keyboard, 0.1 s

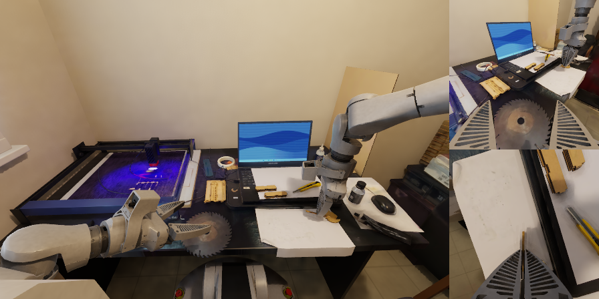R 337 528 459, 0 100 2, 28 -1 96, 3. L -100 440 377, 62 47 63, 71 0 -70, 119. Base. Camera 571, -1 49 87, 100 2 0

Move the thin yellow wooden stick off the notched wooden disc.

R> a6 f2 s5 e2 x3 L> x1
